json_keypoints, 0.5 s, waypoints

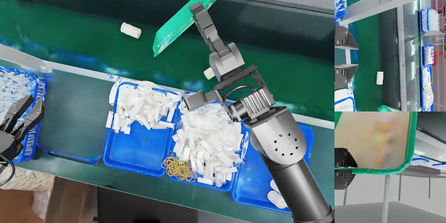R 692 -239 344, 89 43 -13, 9 12 99, 4. L 487 233 232, 80 -26 -55, -31 -95 0, 29. Camera 450 -203 871, 1 7 -100, -1 -100 -7
{"right": {"points": [584.4, -290.0, 360.3, 690.6, -240.0, 332.6, 692.8, -237.2, 356.2]}, "left": {"points": [391.2, 263.7, 297.2, 479.2, 209.4, 231.5, 494.4, 256.0, 231.7]}}

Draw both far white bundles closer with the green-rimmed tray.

{"right": {"points": [648.9, -177.6, 318.2, 746.8, -107.5, 315.3, 745.6, -107.8, 335.3]}, "left": {"points": [391.3, 263.5, 297.5, 479.1, 208.7, 231.7, 494.6, 256.2, 231.9]}}
